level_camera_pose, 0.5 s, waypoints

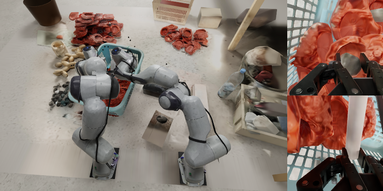R -136 1002 827, 13 98 17, -6 -17 98, 24. L -369 1024 810, 1 100 1, 100 -1 -2, 40. Camera 1167, -1 85 53, 100 1 0
R466750457513598517494483598024 L408756452501600501600499498040

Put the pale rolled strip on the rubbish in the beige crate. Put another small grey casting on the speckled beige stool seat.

R465737454512598514493487599000 L408746452501600500600499498001
